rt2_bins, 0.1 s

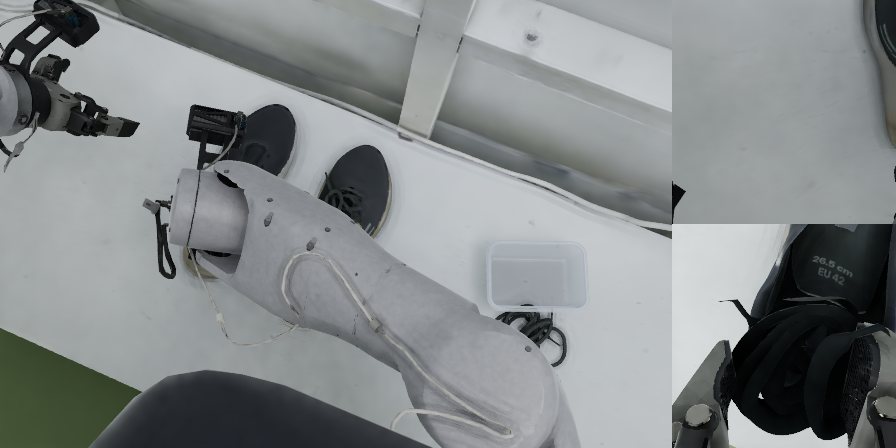R 354 257 114, 16 32 -93, 32 -91 -26, 56. L 406 432 183, 48 -16 -86, -17 -98 9, 111. Camera 195 3 1022, 22 10 -97, 42 -91 0

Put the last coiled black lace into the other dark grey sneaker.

0 128 128 123 128 128 128 148 128 128 128 128 128 128 18
